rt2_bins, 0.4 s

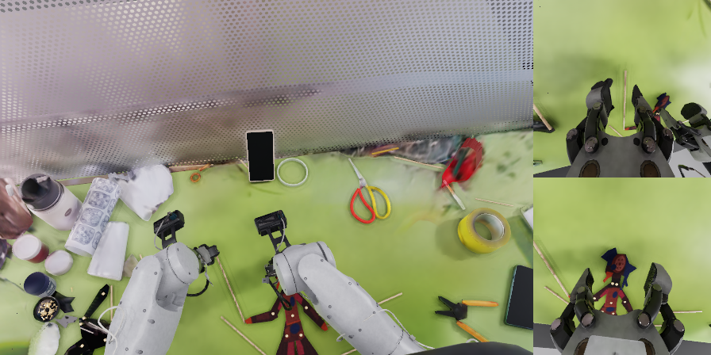R 433 -12 39, 30 6 -95, 21 -98 1, 93. L 472 174 53, 35 -21 -91, 27 -91 32, 31. Camera 193 71 1009, 44 -6 -90, -15 -99 0

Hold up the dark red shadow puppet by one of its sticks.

0 126 131 128 128 128 128 59 128 127 128 128 128 128 191
